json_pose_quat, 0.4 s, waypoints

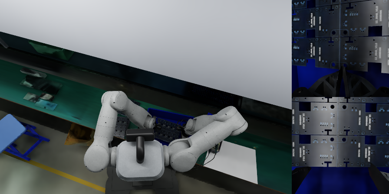R 217 -309 68, 6 18 -98, 93 -36 0, 82. L 288 -113 68, 18 -28 -94, -91 32 -27, 5. Camera -125 -15 1321, 48 -2 -88, -3 -100 1
{"right": {"position": [0.217, -0.309, 0.068], "rotation": [0.055, -0.820, -0.565, -0.077], "gripper": 0.082}, "left": {"position": [0.288, -0.113, 0.068], "rotation": [0.004, 0.557, -0.814, 0.168], "gripper": 0.005}}

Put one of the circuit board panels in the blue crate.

{"right": {"position": [0.225, -0.298, 0.054], "rotation": [0.066, -0.805, -0.583, -0.092]}, "left": {"position": [0.278, -0.126, 0.055], "rotation": [0.008, 0.565, -0.805, 0.178], "gripper": 0.003}}
